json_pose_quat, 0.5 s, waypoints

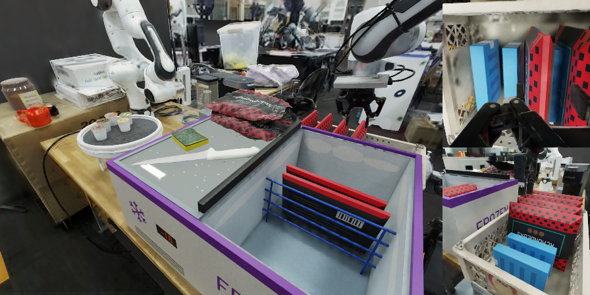R 503 -170 242, -16 -5 -99, 97 19 -17, 54. Camera 258 629 553, 68 -53 -50, -62 -78 -1
{"arm": {"position": [0.503, -0.170, 0.242], "rotation": [0.049, -0.631, -0.771, 0.069], "gripper": 0.054}}

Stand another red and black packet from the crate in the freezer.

{"arm": {"position": [0.505, -0.221, 0.183], "rotation": [0.054, -0.632, -0.771, 0.063]}}
